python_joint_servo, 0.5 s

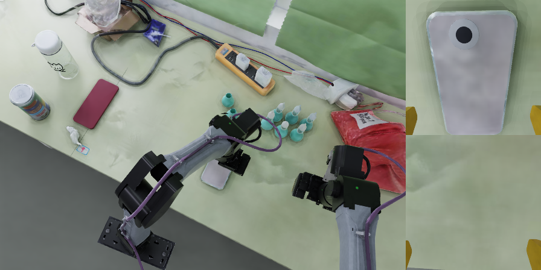R joints 9 85 73 -69 1 9, 282 -190 148, 16 0 -99, 0 -100 0, 92. L joints -26 108 76 -58 0 -21, 307 82 50, 1 0 -100, -9 -100 0, 92. Camera 36 39 1049, 31 12 -94, 36 -93 0
right.servo_j([0.156, 1.480, 1.273, -1.207, 0.026, 0.150])
right.gripper.move(0.092)
left.servo_j([-0.447, 1.877, 1.329, -1.018, -0.003, -0.358])
left.gripper.move(0.092)

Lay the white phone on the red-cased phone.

right.gripper.move(0.093)
left.servo_j([-0.444, 1.933, 1.242, -0.882, -0.003, -0.364])
left.gripper.move(0.093)
